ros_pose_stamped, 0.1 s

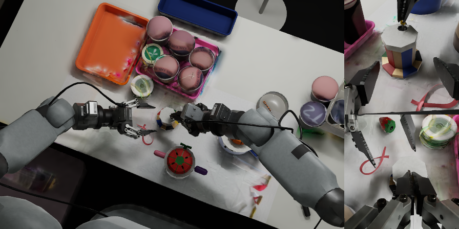R 373 128 81, -1 71 -70, 100 0 -1, 5. L 348 179 47, 36 -77 -52, -90 -43 0, 67. Camera 141 41 1317, 19 7 -98, 36 -93 0
right_pose: {position: {x: 0.3733, y: 0.1275, z: 0.0812}, orientation: {x: -0.652, y: -0.652, z: -0.271, w: 0.277}}
right_gripper: {position: 0.0054}
left_pose: {position: {x: 0.3482, y: 0.1794, z: 0.0467}, orientation: {x: 0.738, y: -0.465, z: 0.412, w: 0.263}}
left_gripper: {position: 0.0674}

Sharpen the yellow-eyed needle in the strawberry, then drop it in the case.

right_pose: {position: {x: 0.3740, y: 0.1277, z: 0.0810}, orientation: {x: -0.653, y: -0.653, z: -0.269, w: 0.274}}
right_gripper: {position: 0.0193}
left_pose: {position: {x: 0.3478, y: 0.1814, z: 0.0467}, orientation: {x: 0.740, y: -0.463, z: 0.412, w: 0.261}}
left_gripper: {position: 0.0679}
